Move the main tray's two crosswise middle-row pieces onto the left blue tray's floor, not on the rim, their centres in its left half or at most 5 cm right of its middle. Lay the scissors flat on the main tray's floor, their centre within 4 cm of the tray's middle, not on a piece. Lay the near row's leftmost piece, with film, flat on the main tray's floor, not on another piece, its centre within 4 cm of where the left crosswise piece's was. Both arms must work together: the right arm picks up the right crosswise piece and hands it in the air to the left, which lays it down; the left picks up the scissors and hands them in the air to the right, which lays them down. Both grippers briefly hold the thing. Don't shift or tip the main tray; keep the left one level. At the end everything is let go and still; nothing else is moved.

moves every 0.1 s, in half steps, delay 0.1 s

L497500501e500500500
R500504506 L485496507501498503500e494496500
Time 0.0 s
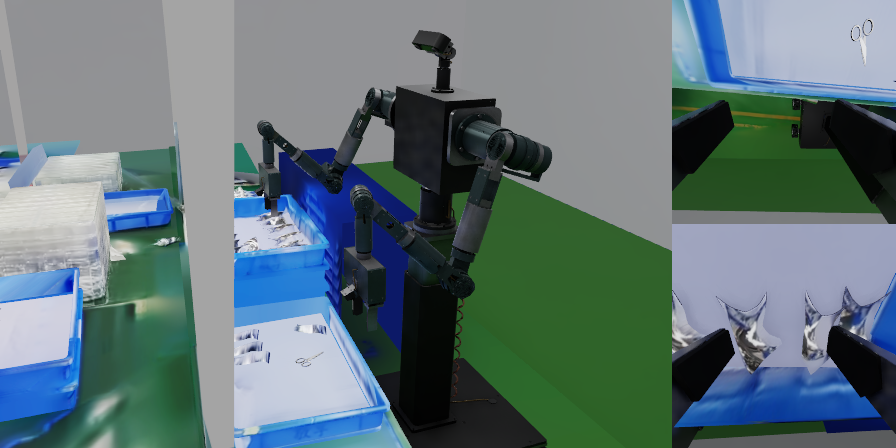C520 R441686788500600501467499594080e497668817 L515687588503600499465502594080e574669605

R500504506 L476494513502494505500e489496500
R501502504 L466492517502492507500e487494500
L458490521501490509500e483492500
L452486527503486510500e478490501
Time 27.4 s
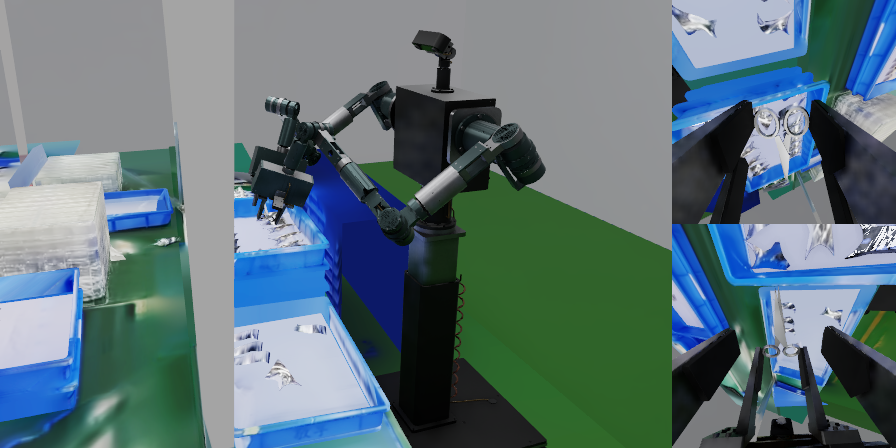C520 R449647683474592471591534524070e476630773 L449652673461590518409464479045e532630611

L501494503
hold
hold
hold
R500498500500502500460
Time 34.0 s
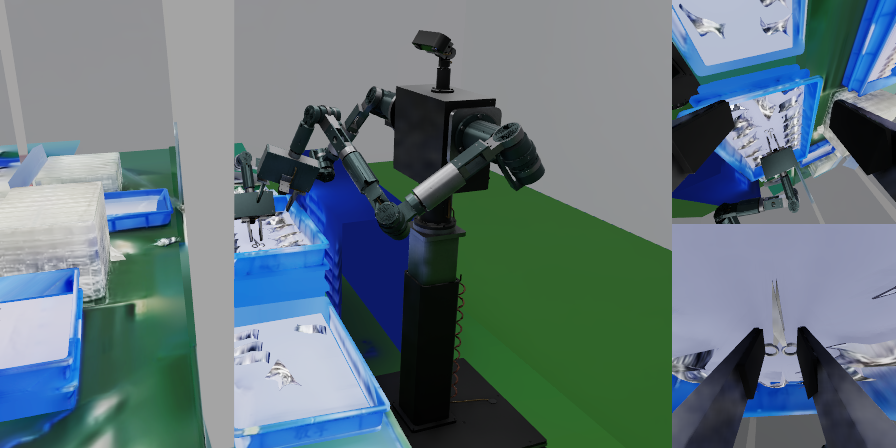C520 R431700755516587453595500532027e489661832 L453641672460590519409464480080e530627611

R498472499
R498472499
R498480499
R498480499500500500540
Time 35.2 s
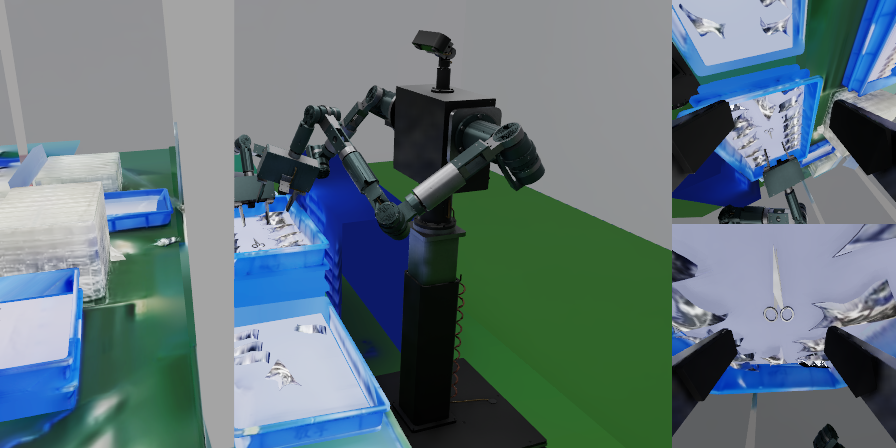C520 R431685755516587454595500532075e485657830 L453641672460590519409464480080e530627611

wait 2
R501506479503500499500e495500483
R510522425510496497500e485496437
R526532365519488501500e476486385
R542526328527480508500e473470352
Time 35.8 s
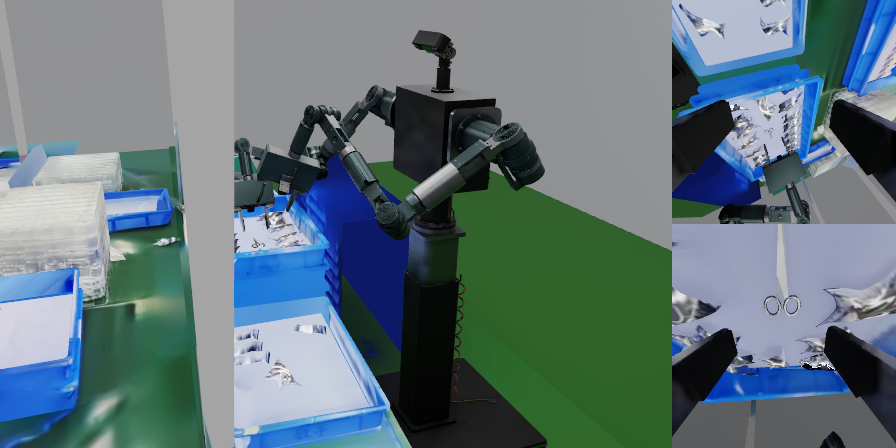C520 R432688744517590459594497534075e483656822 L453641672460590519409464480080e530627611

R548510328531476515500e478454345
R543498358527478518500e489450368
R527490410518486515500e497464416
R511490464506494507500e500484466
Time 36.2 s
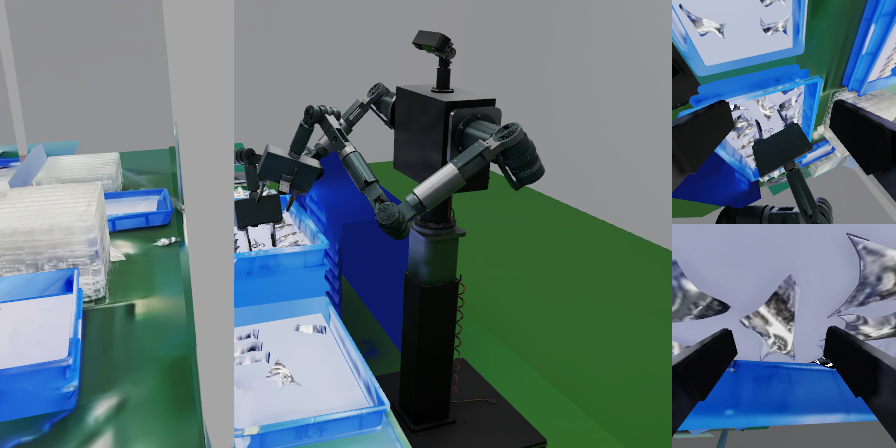C520 R441690713512597481588499547075e479648795 L453641672460590519409464480080e530627611

R503496492
hold
hold
hold
R501508498500500500485
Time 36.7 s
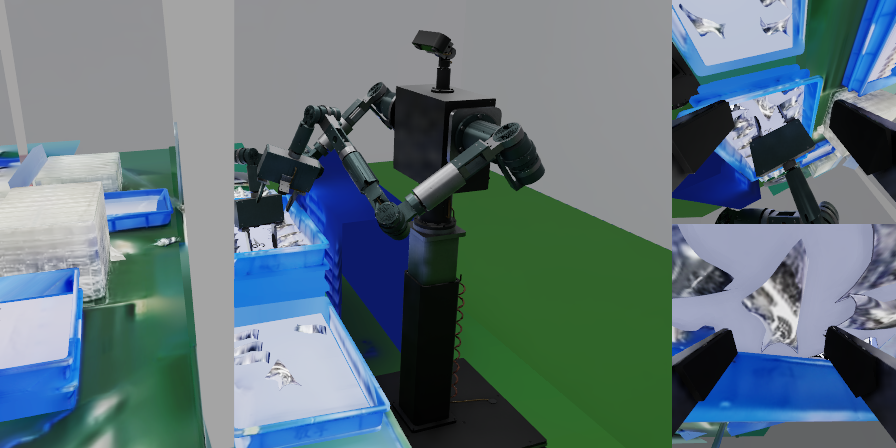C520 R441690710510598482588500548075e479647791 L453641672460590519409464480080e530627611

R502514494500498500485
R503520492500498500495
R504526495
R503518497
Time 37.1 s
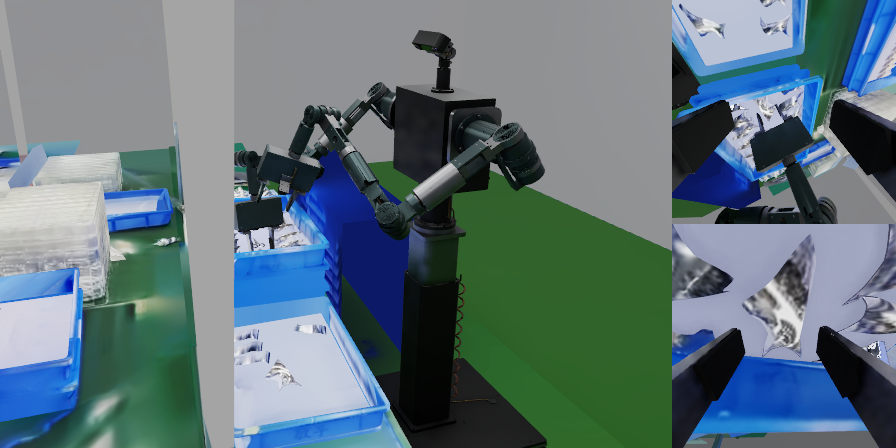C520 R441692710509598482588500548062e479647790 L453641672460590519409464480080e530627611

R503518497
R503524497
R504528495
R503520497
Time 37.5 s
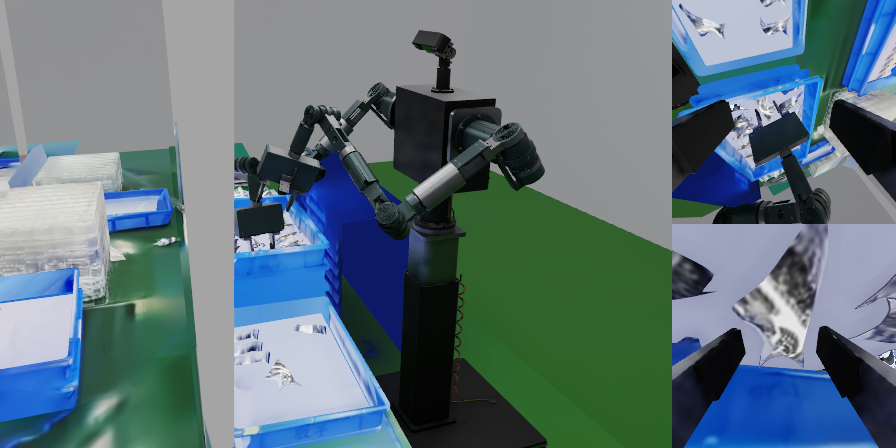C520 R441697709509598482588500548061e480648790 L453641672460590519409464480080e530627611

R503512499
R501510498
R501506498500500500460
R501502498500500500460
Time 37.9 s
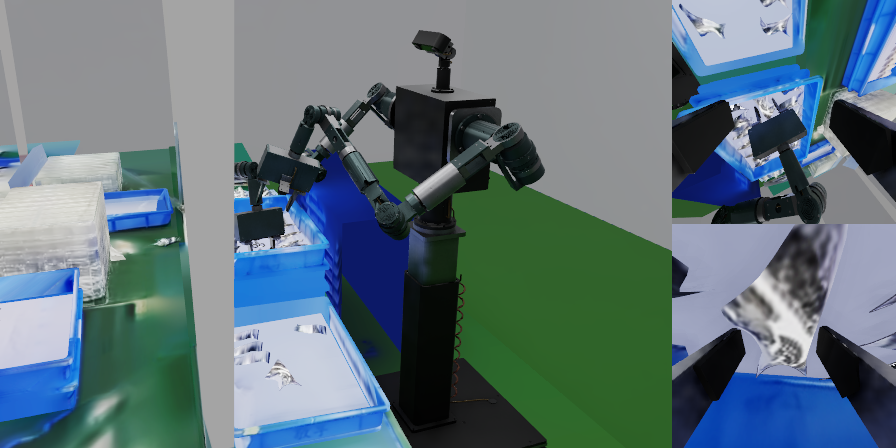C520 R441700708510598483588500548055e481649790 L453641672460590519409464480080e530627611

R500500500500500500460
R502500501500500500460
R502500501500500500460
R500488500
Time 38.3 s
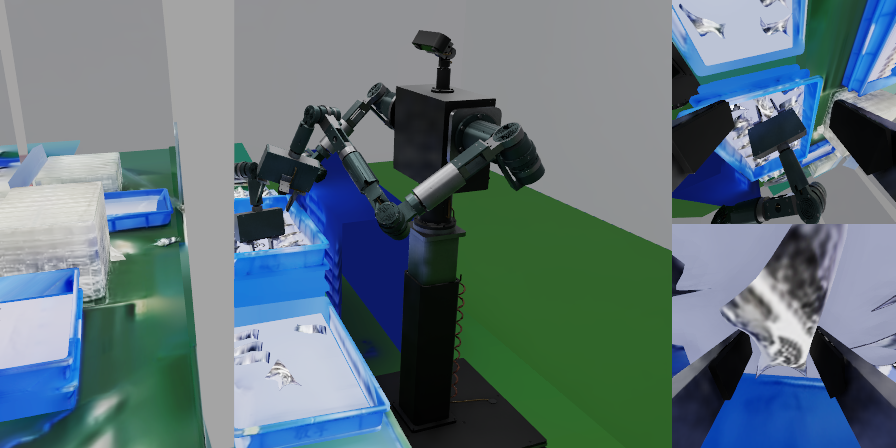C520 R442700708510598482588500548049e481649790 L453641672460590519409464480080e530627611

R500476500
R500472500
R498472499
R498472499
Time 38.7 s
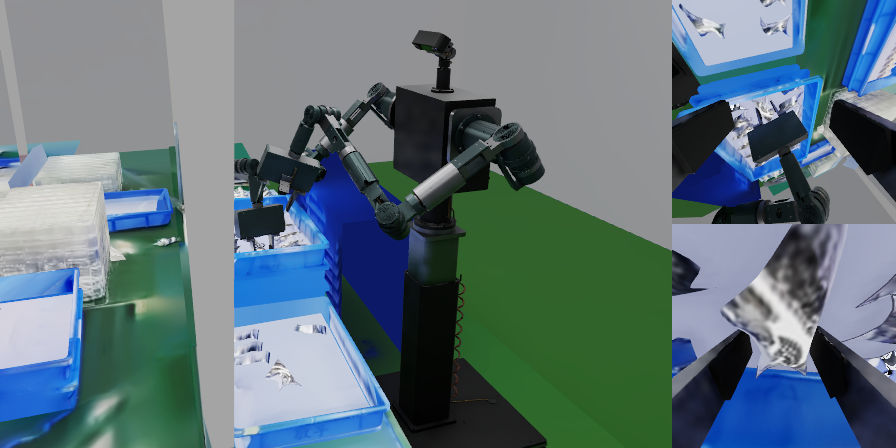C520 R442697709510598484588500548049e481648790 L453641672460590519409464480080e530627611

R500472500
R500472500
R498474499
R498474499
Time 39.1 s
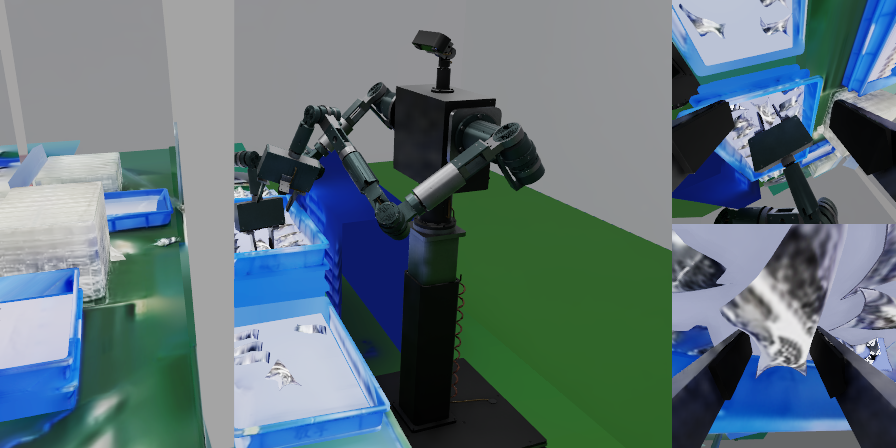C520 R442691709510598484588500548049e479646789 L453641672460590519409464480080e530627611

R501472498
R501472498
R498472499
R498470499
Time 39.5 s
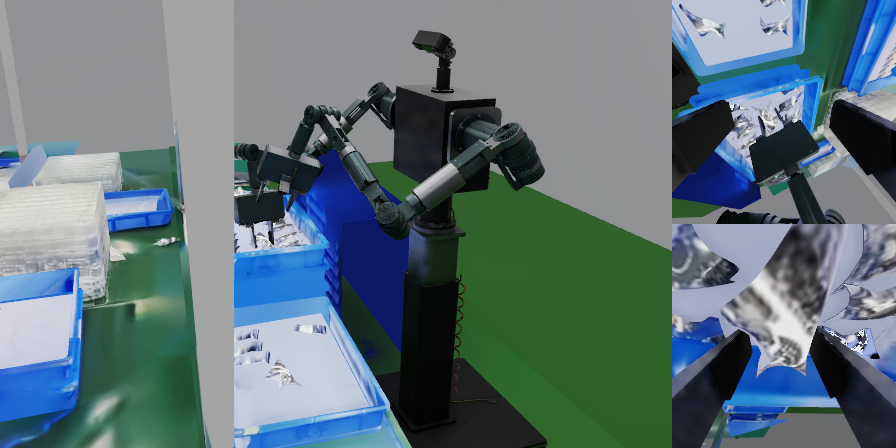C520 R442685709510598484588499548049e478644788 L453641672460590519409464480080e530627611

R500470500
R500472500
R500476500
R501486498
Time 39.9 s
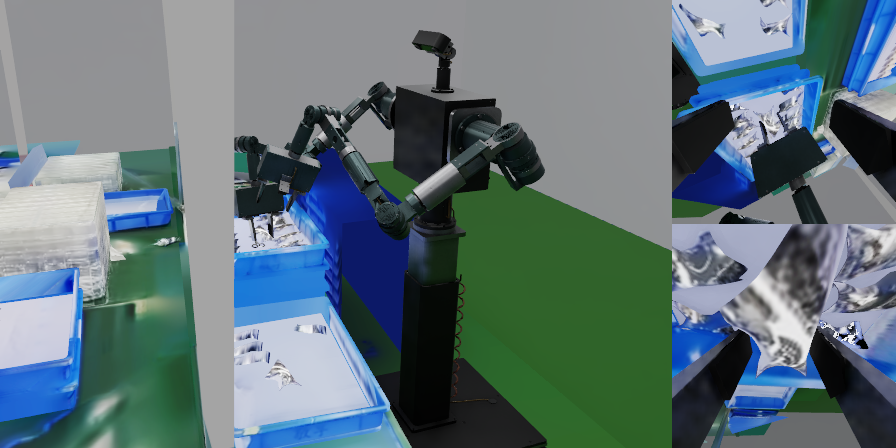C520 R442679709510598484588500548049e477642788 L453641672460590519409464480080e530627611

R500496500
hold
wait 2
R502486484495504507490e504502495
R506450443488514521490e513502477
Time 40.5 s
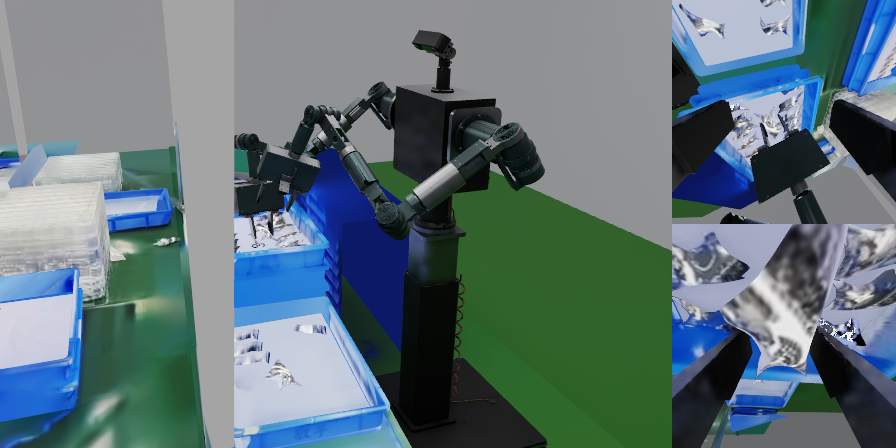C520 R441677708508598483588501547049e477642786 L453641672460590519409464480080e530627611

R519410402478524532490e522500457
R530380388466528534490e527500450
R538376401464526529490e525500454
R531412439474516518490e517498470
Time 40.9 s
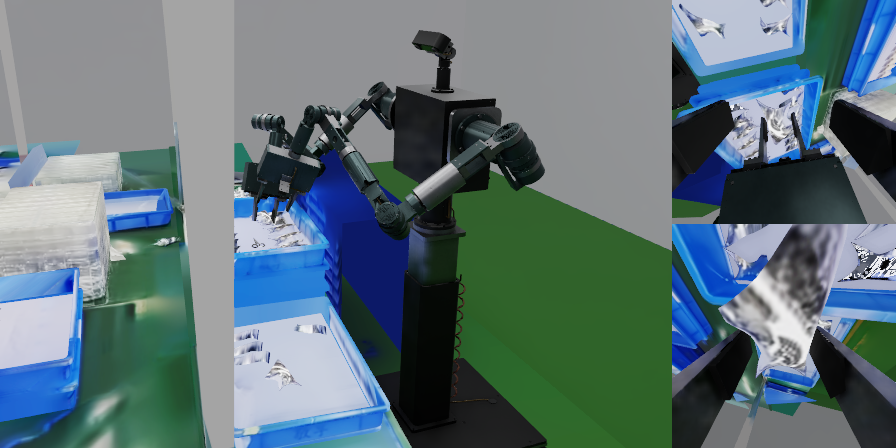C520 R446656689482592465592529527049e480642780 L453641672460590519409464480080e530627611

R515464478489504507490e507500488
R503494497
hold
hold
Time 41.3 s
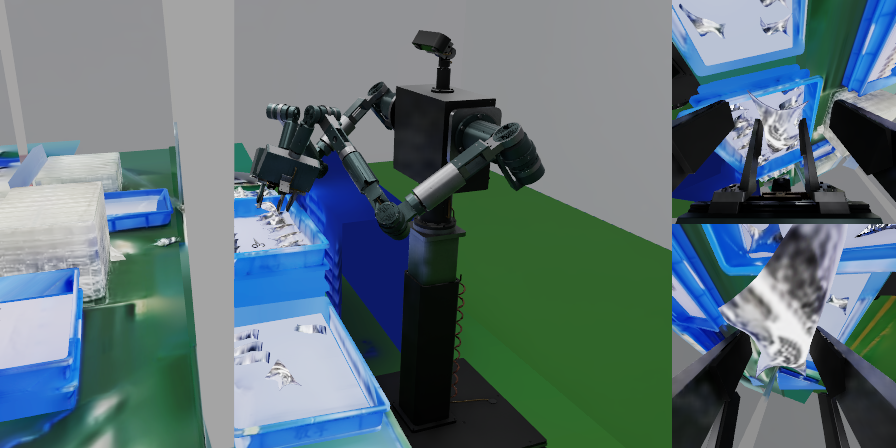C520 R449648683475587458591536521049e483641776 L453641672460590519409464480080e530627611

hold
R503492497
R506482496502502501490
R508478496
R511474493
R511474493e485478499
R508482496e482480504
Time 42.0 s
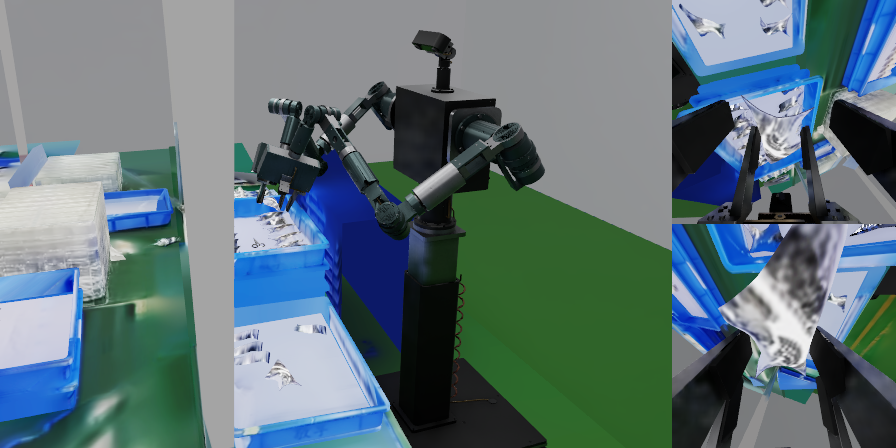C520 R451644682475588459591536520049e482639774 L453641672460590519409464480080e530627611

R503492499
hold
hold
hold
L498498499500500500460
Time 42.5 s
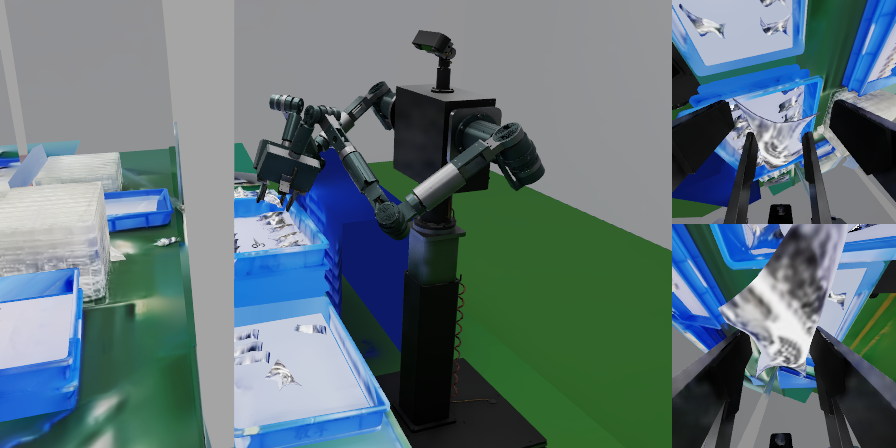C520 R452642681475587459591536520049e480637774 L453641672460590519409464480080e530627611

L500498500500500500460
L500500500502500501460
L500500500500500500460
L500500500500500500460
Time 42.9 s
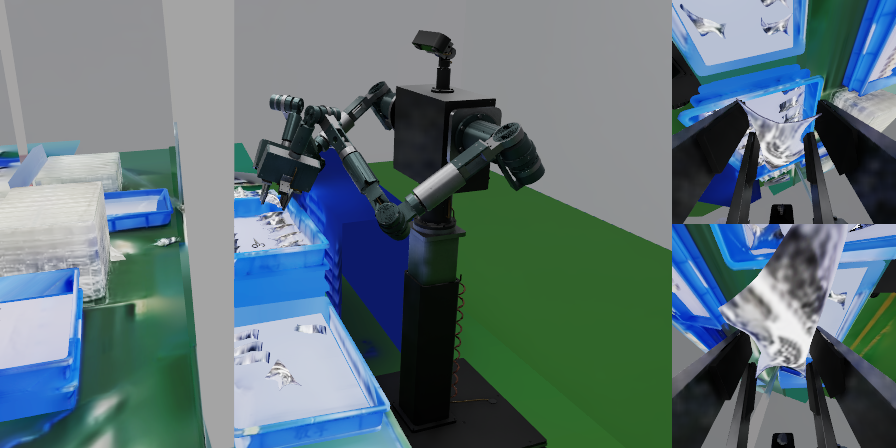C520 R452642681474587459591536519049e480637774 L453641672461590519409464480054e530627611

L500500500500500500460
hold
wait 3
R498500499500500500521
R500500500500500500521
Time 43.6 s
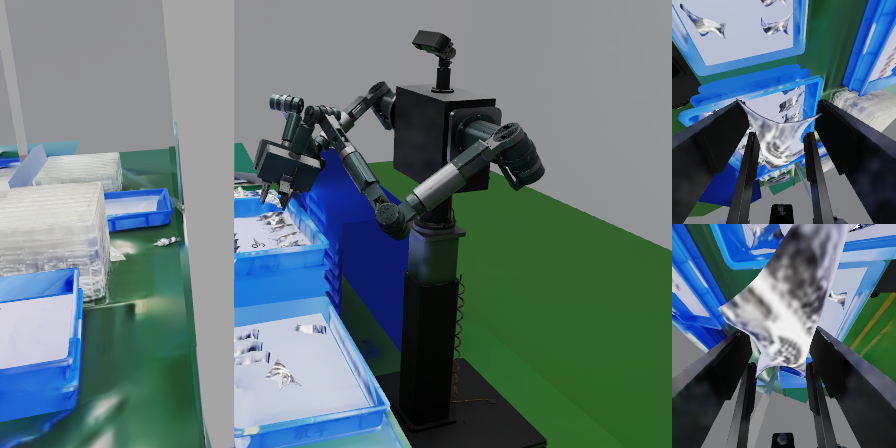C520 R452642681474587459591536519053e480637774 L453641672461590519409464480054e530627611

R500500500500500500513
hold
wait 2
R502490505
R507480511
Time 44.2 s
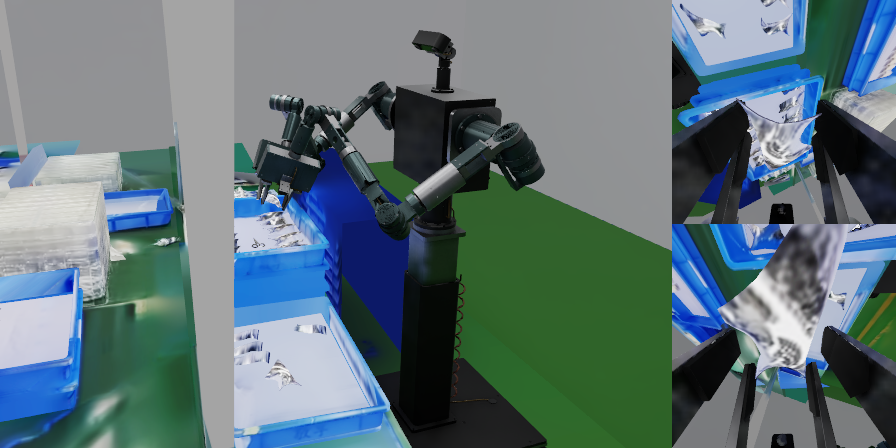C520 R452642682474588459591536520070e480636774 L453641672461590519409464480054e530627611

R507476511
R505474510
R505474510e482482508
R507474511e481480510
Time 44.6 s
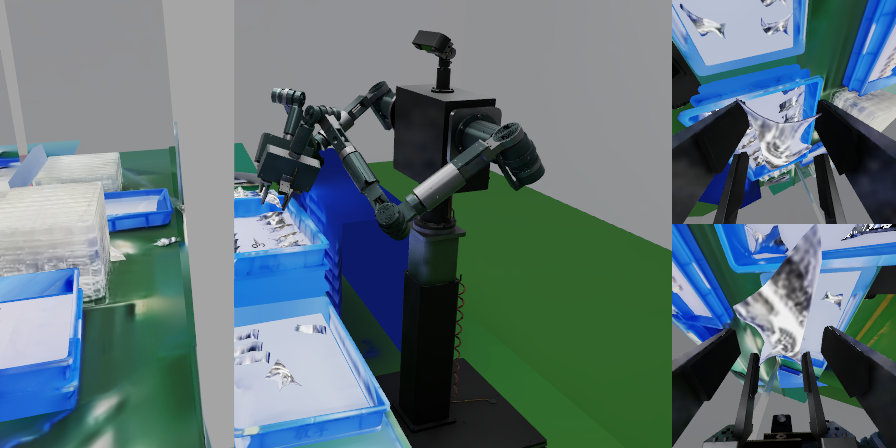C520 R453637684475588459591536520070e479634774 L453641672461590519409464480054e530627611

R503482510
R501494503
hold
hold
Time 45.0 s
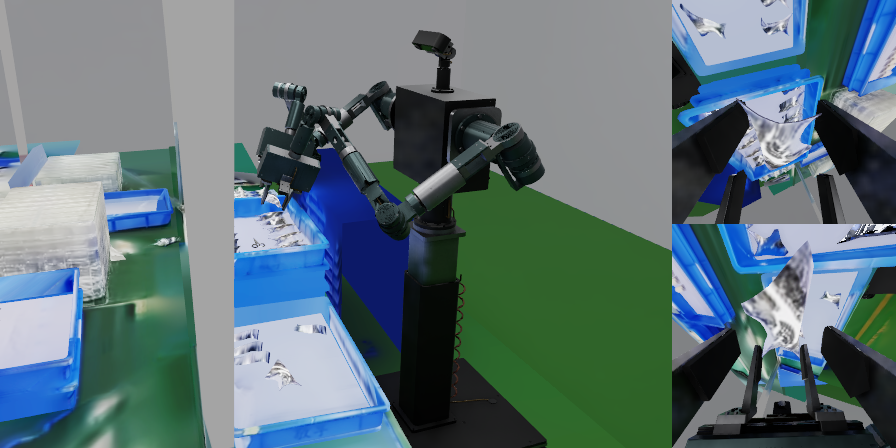C520 R454634685474588459591536520070e477632775 L453641672461590519409464480054e531628611

hold
L498514489501500496490e505508493
L495548460505500491490e518526479
L495596420508500484490e539550457
L505638381511500476490e558566440
L523670351516500474490e579576431
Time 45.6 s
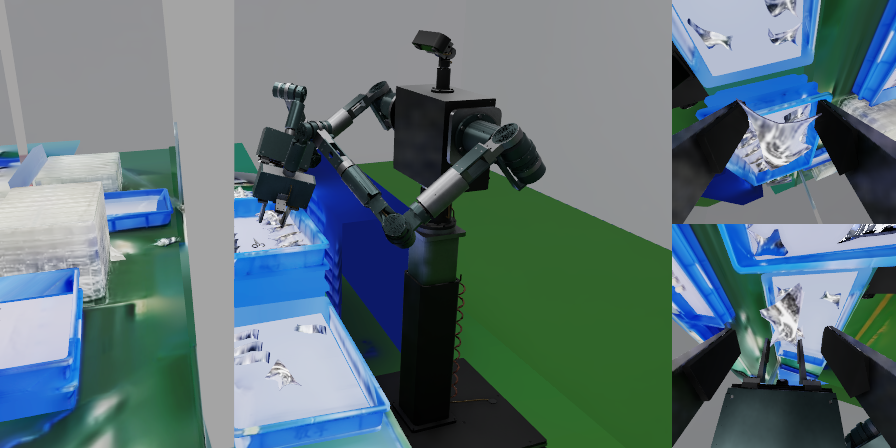C520 R454634685474588459591536520070e477632775 L452656660469592523406473479054e537634605

L543688330517498476490e598578425
L568696314515494478490e611572423
L593692310516492480490e620562429
L608674314514490486490e620548435
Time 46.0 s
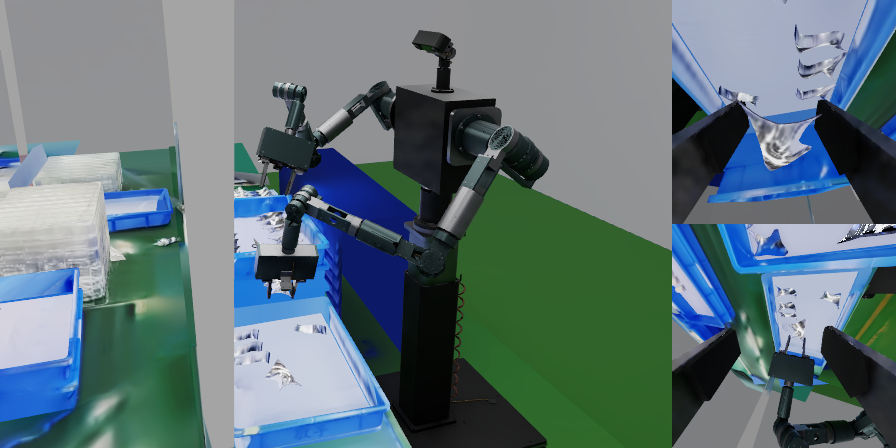C520 R454634685474588459591536520070e477632775 L463695624484592535403492476054e557649590

L614646329508488490490e612532445
L610618355503490492490e595520456
L587580391502494494490e569508468
L553544436e540502483
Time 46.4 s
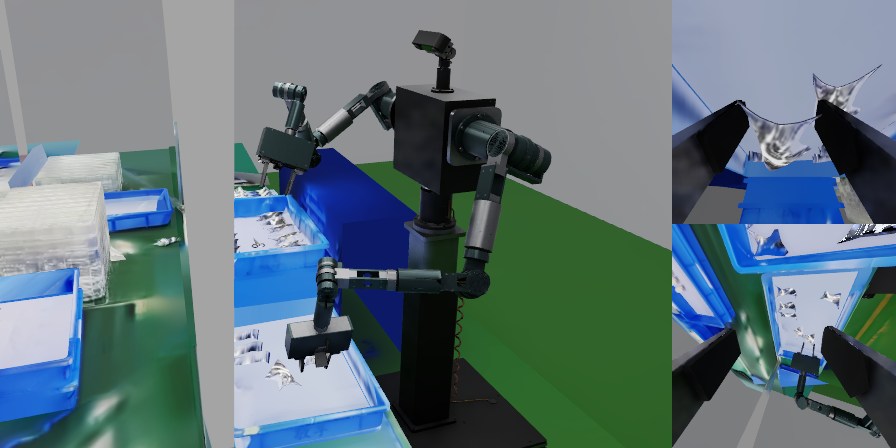C520 R454634685474588459591536520070e477632775 L486724591487591540405500470054e578656579

L520516475e517502494
L504504495
hold
hold
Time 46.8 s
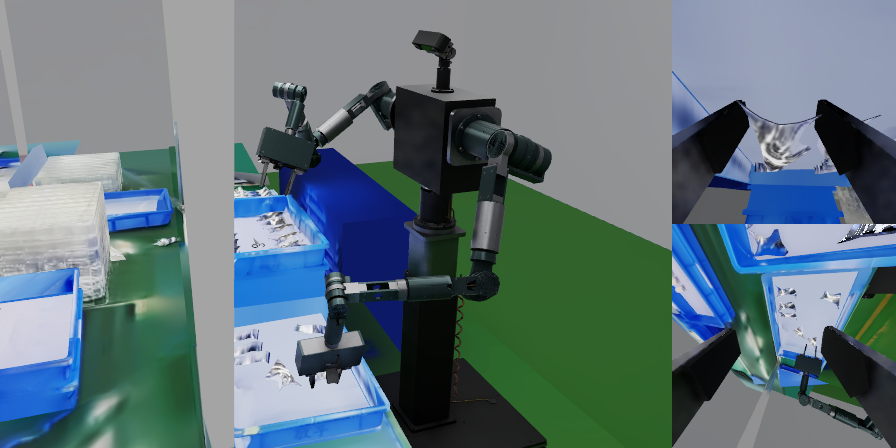C520 R454634685474588459591536520070e477632775 L490727585488591540405501469054e582656577

hold
L503512499
L503524497498498499490
L503528497
L502518501
L502510501
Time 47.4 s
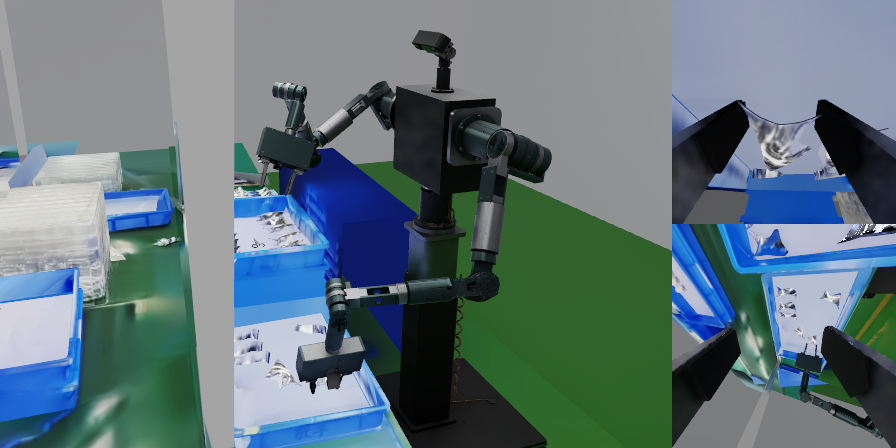C520 R454634685474588459591536520070e477632775 L491731584487591539405501468054e582657577

L500508500
L499506502500500500519
L500502500500500500519
L500500500500500500511
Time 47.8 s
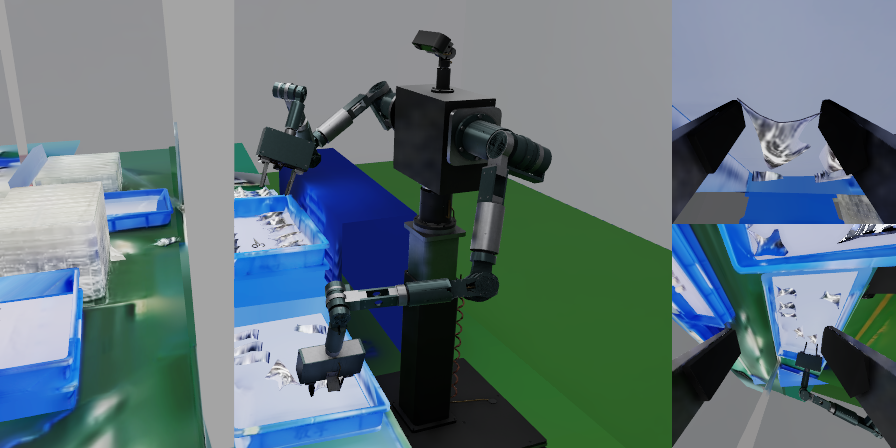C520 R454634685474588459591536520070e477632775 L490733584487591539405501468067e582657578

hold
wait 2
L500488500
L500476500
L499472502
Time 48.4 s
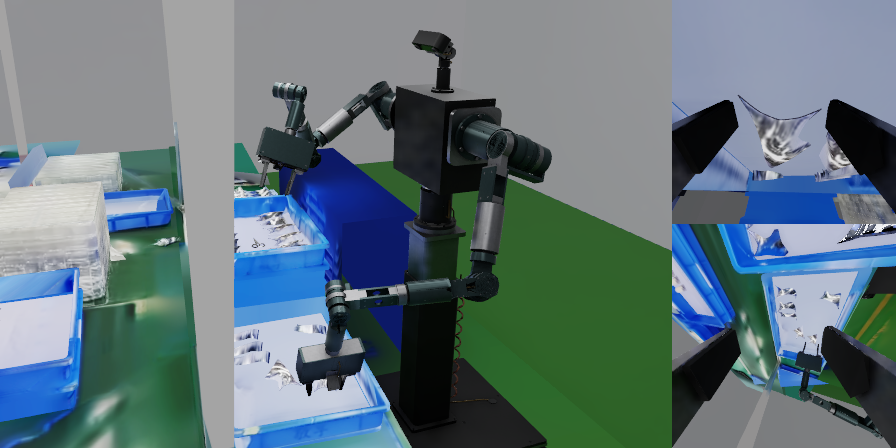C520 R454634685474588459591536520070e477632775 L490732585487591539405501468073e582657578

L500472500
L501474498
L499480497
L498478499500500500507
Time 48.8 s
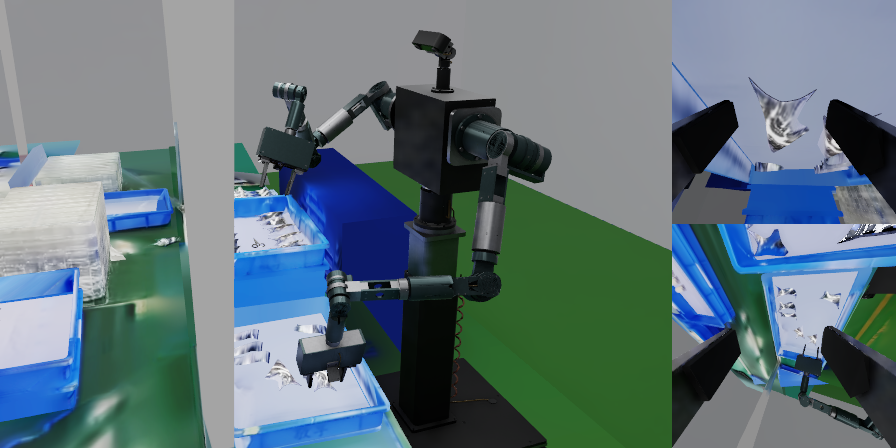C520 R454634685474588459591536520070e477632775 L491726585488591539405501468073e583656576

L500474500500500500507
L500472500
L498472499
L498474499
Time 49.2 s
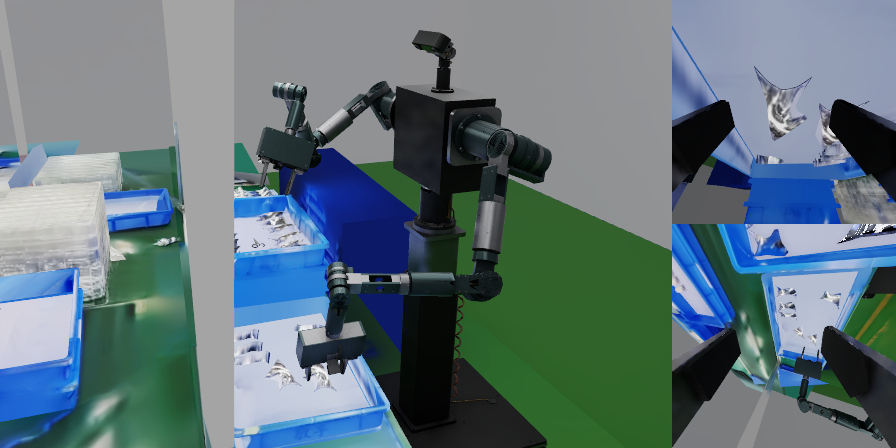C520 R454634685474588459591536520070e477632775 L491721585488591539405501468079e583655575

L501480498
L501492498
hold
hold
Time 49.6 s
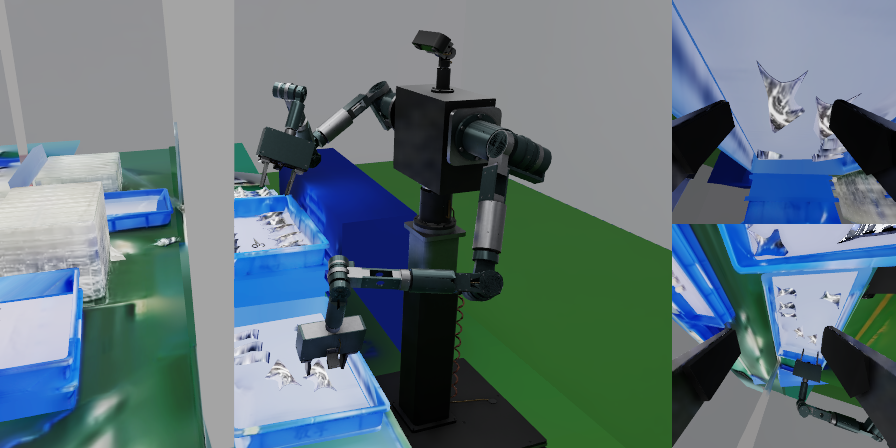C520 R454634685474588459591536520070e477632775 L491717585487591539405501468079e583654574

hold
R499502502500498500500e499500502
R501508503504492501500e498502506
R502516505507484505500e497504508
R504524508510478508500e498506512
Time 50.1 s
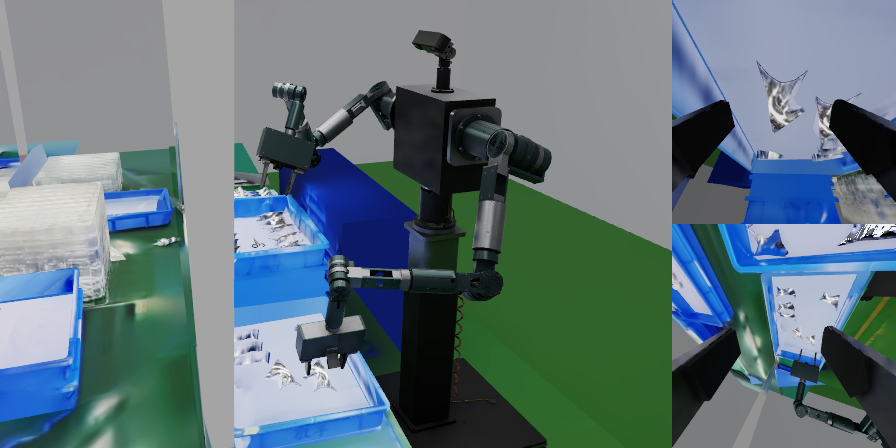C520 R454635686475588459590537524070e476632776 L491717585487591539405501468079e583654574

R504532512512474509500e496506516
R508538514514468507500e495508519
R509544516518462509500e494508521
R510548521517458511500e494510523
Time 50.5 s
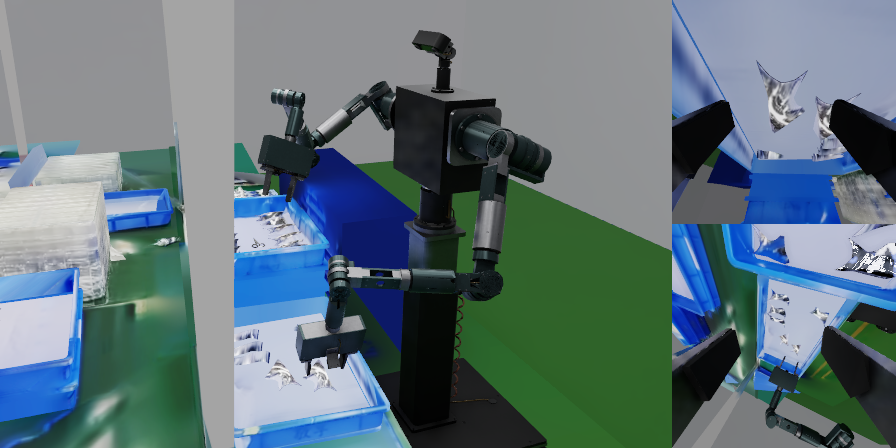C520 R456641688478590463579539548070e475634779 L491717585487591539405501468079e583654574

R511552523518454509500e494512528
R511556528518452509500e494510528
R513558528518450509500e493512530
R514558531519448507500e493510530
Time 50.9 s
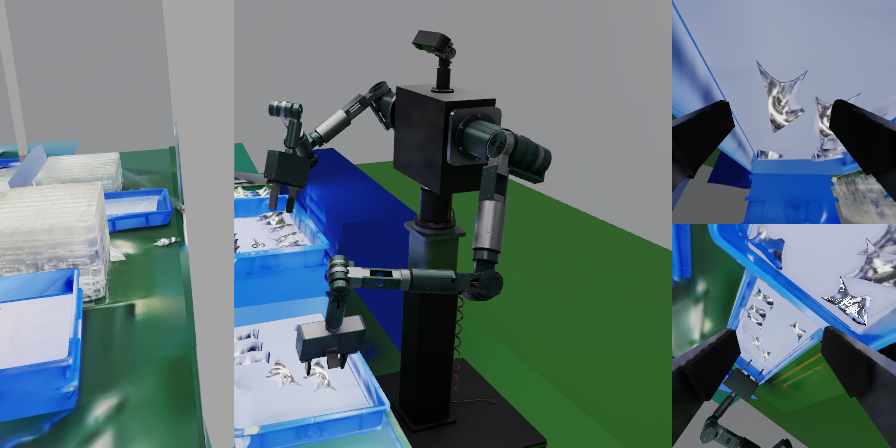C520 R458653693484594469553535577070e474636785 L491717585487591539405501468079e583654574

R516558533518446504500e493510530
R515558535518448504500e495510530
R514556537516450504500e495510530
R517554536515450501500e495510530
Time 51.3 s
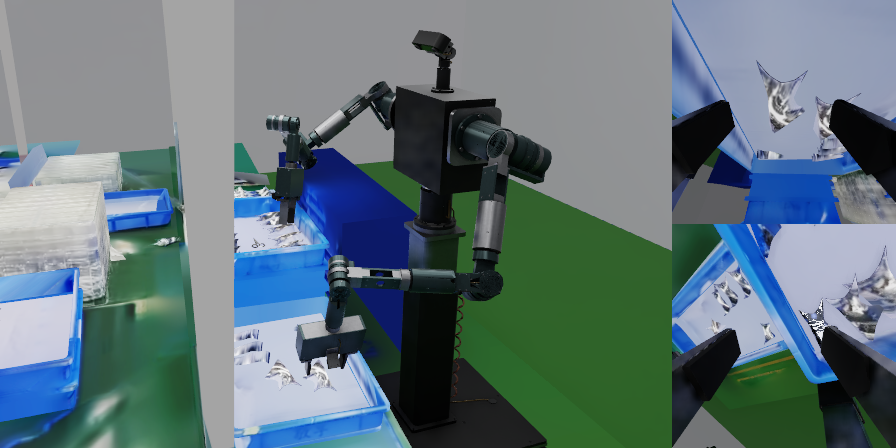C520 R462665700491597477515525596070e473638791 L491717585487591539405501468079e583654574

R515550535513452500500e496508528
R515546535511456500500e498508529
R513542535509460499500e497506526
R512536530507466498500e498506523
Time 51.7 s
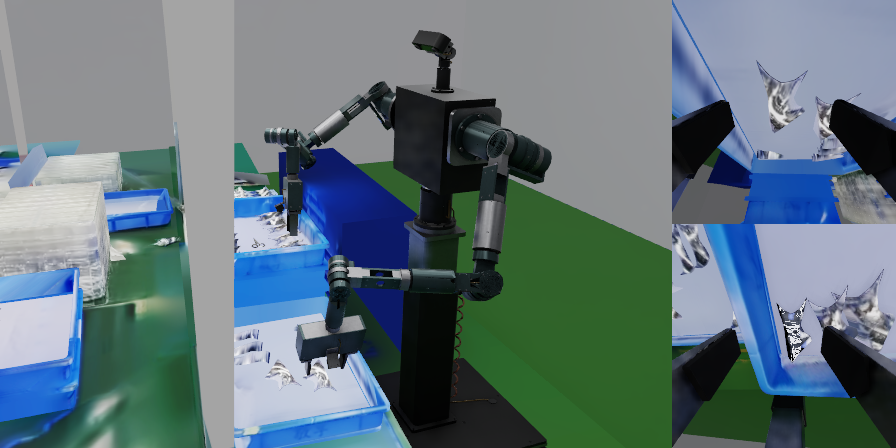C520 R465675708498599484479516597070e472639797 L491717585487591539405501468079e583654574

R512532526507472498500e499504519
R510526521505476498500e499504515
R506518517503482497500e500504513
R503510510501490498500e500502506
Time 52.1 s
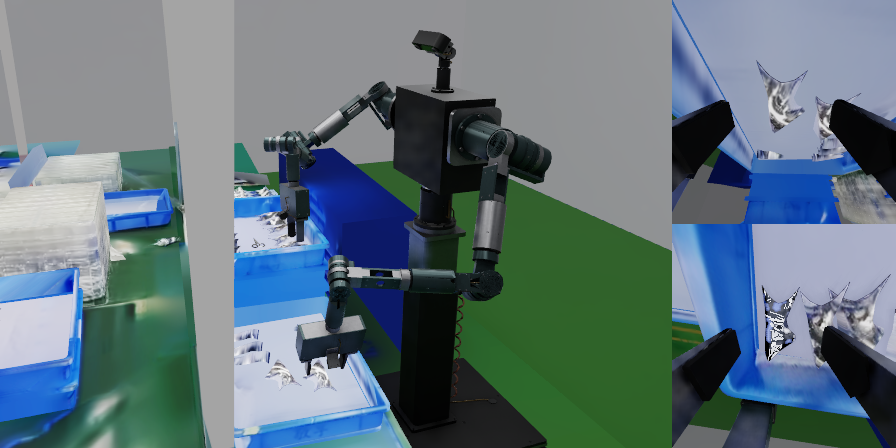C520 R467682713502599488460512591070e472640800 L491717585487591539405501468079e583654574

R501504503e499500502
hold
hold
hold
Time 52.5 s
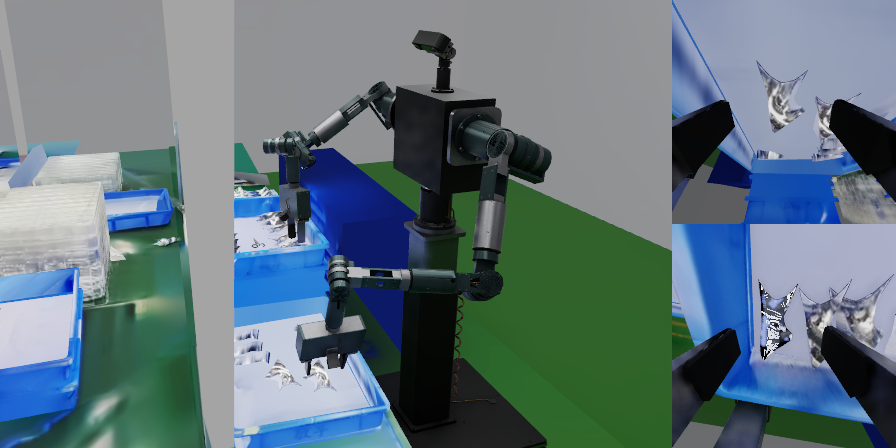C520 R468683714503599488457512590070e472640801 L491717585487591539405501468079e583654574

hold
R503510497500500500482
R507522492500502500482
R508526490500502500494
R508524490
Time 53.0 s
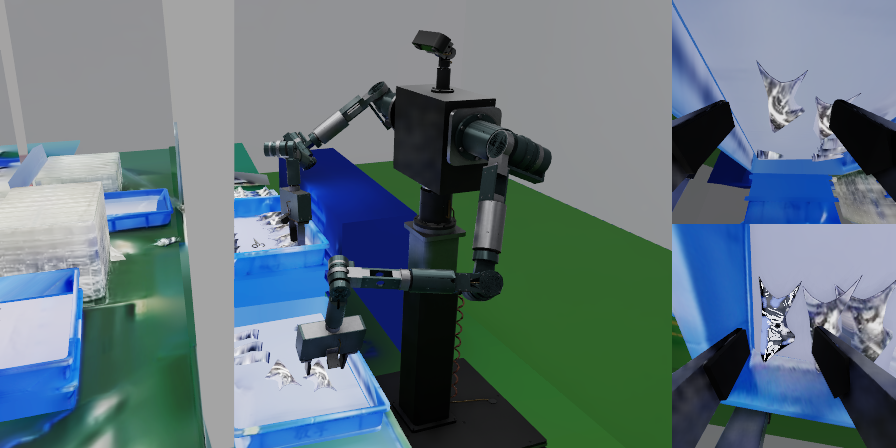C520 R469685713504599488458512590053e472642801 L491717585487591539405501468079e583654574

R510524491
R510524491500502500500
R507516494
R503516497
